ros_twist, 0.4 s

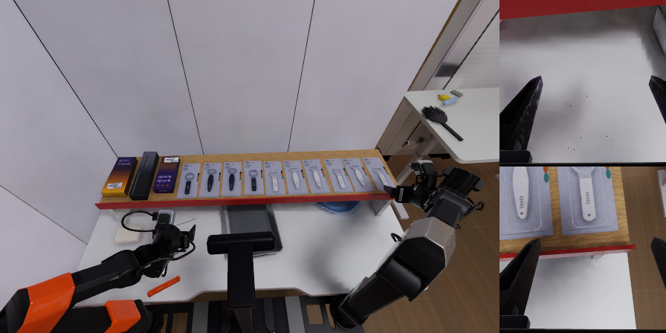R 298 -519 217, 76 -8 -64, -9 -100 1, 92. L 238 208 139, 81 -9 -58, -10 -99 0, 92. Camera -106 -14 840, 64 -2 -77, -5 -100 -1

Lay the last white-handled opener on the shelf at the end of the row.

right_twist: {linear: {x: -0.059, y: 0.001, z: 0.011}, angular: {x: 0.00, y: 0.00, z: 0.01}}
right_gripper: {position: 0.093}
left_twist: {linear: {x: 0.000, y: 0.000, z: 0.000}, angular: {x: 0.00, y: 0.00, z: 0.00}}
left_gripper: {position: 0.093}
